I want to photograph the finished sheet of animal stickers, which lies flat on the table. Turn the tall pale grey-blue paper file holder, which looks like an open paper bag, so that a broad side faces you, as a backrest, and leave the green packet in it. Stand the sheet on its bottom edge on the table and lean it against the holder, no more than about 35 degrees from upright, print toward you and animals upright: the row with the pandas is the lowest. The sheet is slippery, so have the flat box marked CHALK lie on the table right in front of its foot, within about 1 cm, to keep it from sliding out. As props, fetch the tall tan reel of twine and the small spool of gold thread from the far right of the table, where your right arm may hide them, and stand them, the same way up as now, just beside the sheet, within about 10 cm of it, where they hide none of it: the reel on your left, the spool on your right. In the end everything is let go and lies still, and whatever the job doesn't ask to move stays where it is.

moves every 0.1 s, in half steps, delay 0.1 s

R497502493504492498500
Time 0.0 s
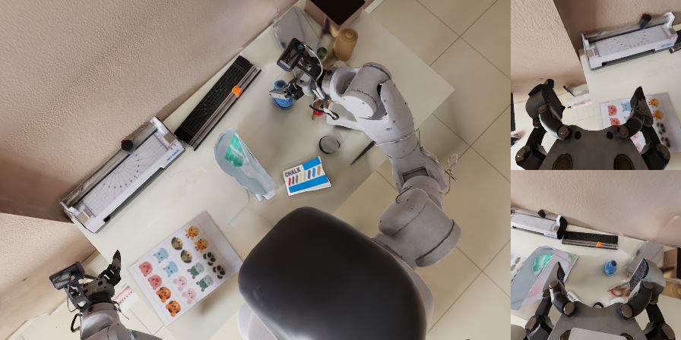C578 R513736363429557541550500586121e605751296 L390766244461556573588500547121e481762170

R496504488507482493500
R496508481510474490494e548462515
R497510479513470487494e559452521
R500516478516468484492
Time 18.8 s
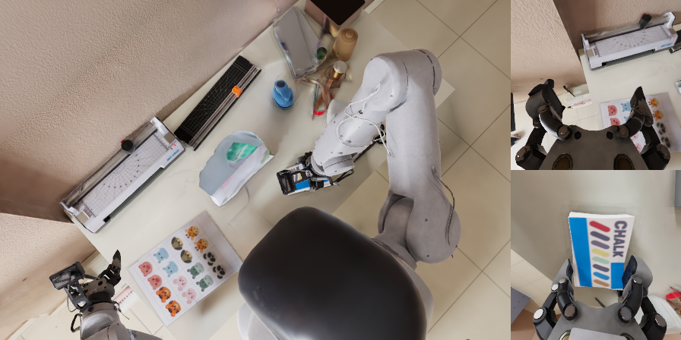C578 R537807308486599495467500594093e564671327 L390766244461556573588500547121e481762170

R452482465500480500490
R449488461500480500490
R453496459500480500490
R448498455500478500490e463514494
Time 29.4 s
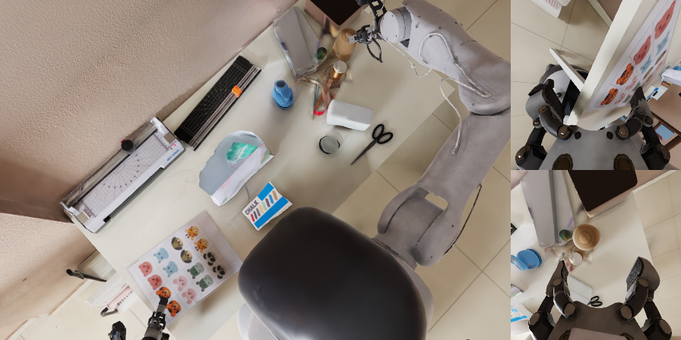C578 R583773411486591539594500534110e611675320 L428818204510581558518441579121e485743128

L501512503
L502510501
L502508501
L502510501
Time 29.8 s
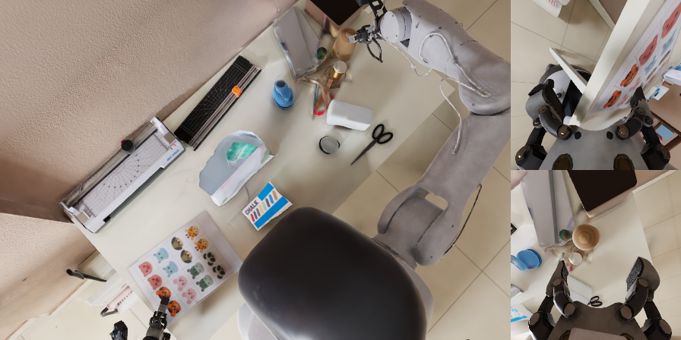C578 R583772412486591539594500534110e611675320 L428820204510581558518441579121e485744128

L503508502
L502510501
L501512503
L502510501
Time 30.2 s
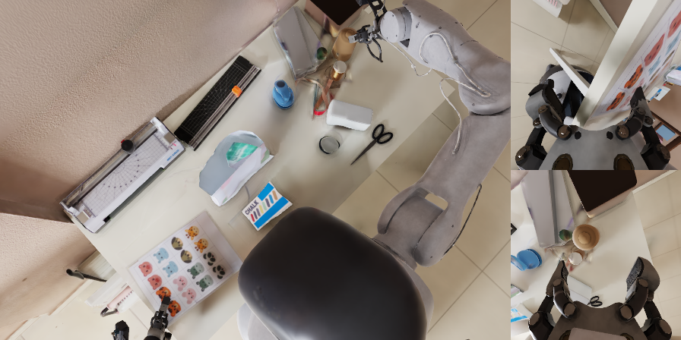C578 R583772412486591539594500534110e611675320 L429822204510581558518441579121e485744129

L501506503
L499506502
L499506502
L501506503
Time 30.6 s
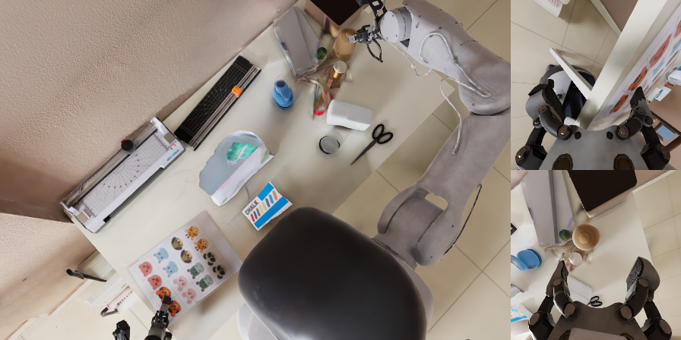C578 R583772412486591539594500534110e611675320 L429823204510581558518441579121e485745129

L501508503
L499508502
L500500500
L500500500
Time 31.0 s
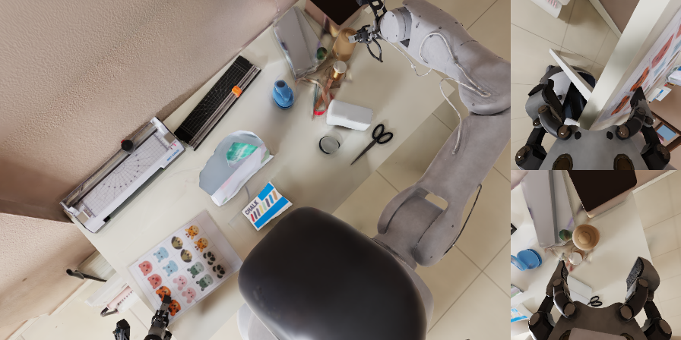C578 R583772412486591539594500534110e611675320 L428824205510580559518441578121e484745130

hold
hold
L500504500
L500508500
L496508495
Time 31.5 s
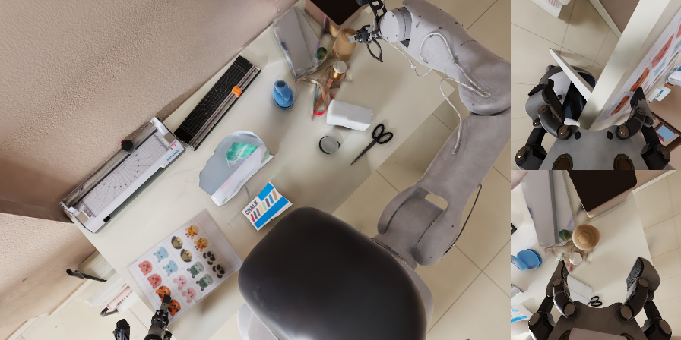C578 R583772412486591539594500534110e611675320 L428824205510580559518441578121e484745130

L493506488
L483506479
L473506469
L469506467
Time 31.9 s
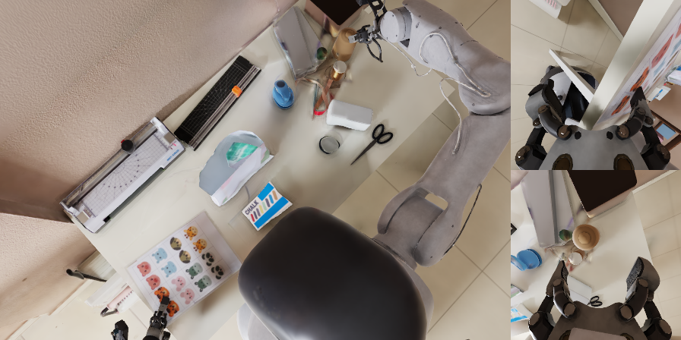C578 R583772412486591539594500534110e611675320 L426824203510580559519440578121e483745130

L473506469
L478506473
L484506477
L488506482
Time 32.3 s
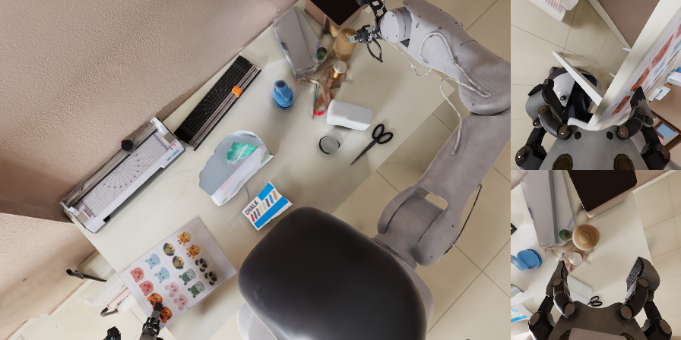C578 R583772412486591539594500534110e611675320 L421824199510580559518440578121e480744129

L490506483
L488506482
L488506482
L488506482
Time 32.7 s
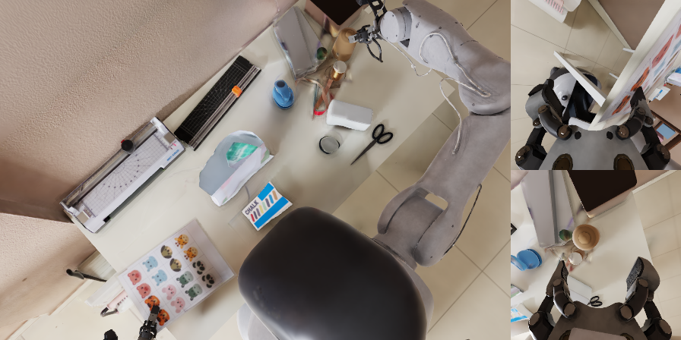C578 R583772412486591539594500534110e611675320 L419824197510580559518440578121e479744129

L491506484
L493506488
L497506491
L498506492
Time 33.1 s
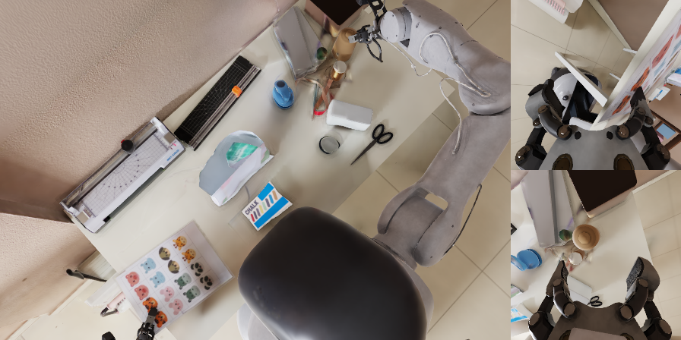C578 R583772412486591539594500534110e611675320 L418824196510580559519440578121e479744129

L498506492
L498506492
L498506492
L498506492
L498506492
L499498497512498501492
L499492504526496501492
L495486504532494500479
L488482499530494501483
